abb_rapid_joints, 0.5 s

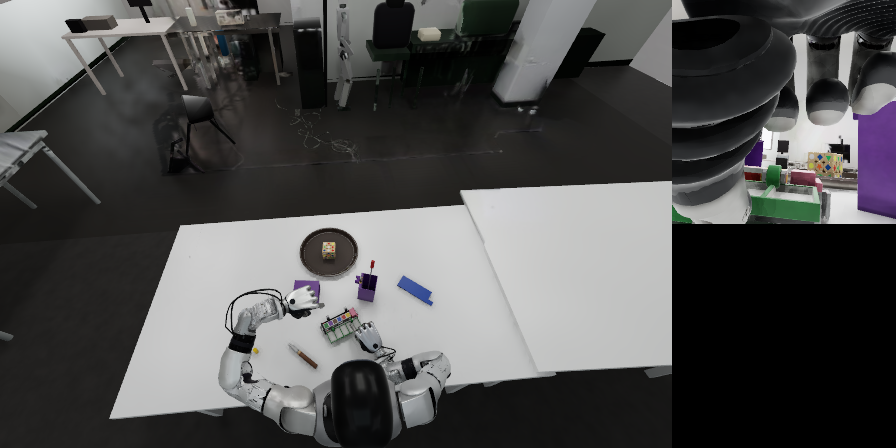R joints -32 -44 102 -19 -15 59 -64, 264 -29 37, 59 42 -69, -60 -34 -72, 35, tips -8 -77 132, -9 -125 132, 4 -79 86, 19 -84 84, 33 -87 74. L joints -49 73 -29 2 -1 -49 -33, 268 105 242, 13 -28 -95, 32 -89 31, 29, tips -12 75 135, -14 118 134, -1 79 85, 14 83 83, 28 83 77. Camera -73 42 1062, 64 -2 -77, -6 -100 -2
T_ROB_R: MoveAbsJ [-32.3,-43.8,101.7,-19.4,-15.4,59.2,-64.4], vmax, fine, tool0;
T_ROB_R: g_MoveTo 35.4;
T_ROB_R: Set_thumb [-7.9,-77.0,132.2];
T_ROB_R: Set_index [-8.8,-125.4,131.7];
T_ROB_R: Set_middle [3.8,-79.4,85.9];
T_ROB_R: Set_ring [18.6,-83.6,83.7];
T_ROB_R: Set_little [33.3,-87.4,73.7];
T_ROB_L: MoveAbsJ [-48.6,73.1,-29.5,1.8,-0.9,-49.0,-32.6], vmax, fine, tool0;
T_ROB_L: g_MoveTo 29.5;
T_ROB_L: Set_thumb [-12.3,75.3,135.0];
T_ROB_L: Set_index [-13.9,117.8,134.2];
T_ROB_L: Set_middle [-1.0,79.2,85.1];
T_ROB_L: Set_ring [13.9,82.6,83.2];
T_ROB_L: Set_little [28.3,82.8,76.7];

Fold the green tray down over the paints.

T_ROB_R: MoveAbsJ [-33.4,-38.6,100.2,-9.9,-13.8,54.0,-63.3], vmax, fine, tool0;
T_ROB_R: g_MoveTo 39.3;
T_ROB_R: Set_thumb [-7.8,-77.4,132.1];
T_ROB_R: Set_index [-8.7,-124.9,131.6];
T_ROB_R: Set_middle [3.8,-79.4,86.0];
T_ROB_R: Set_ring [18.6,-83.6,83.9];
T_ROB_L: g_MoveTo 32.7;
T_ROB_L: Set_thumb [-12.1,75.8,134.8];
T_ROB_L: Set_index [-13.8,117.2,134.1];
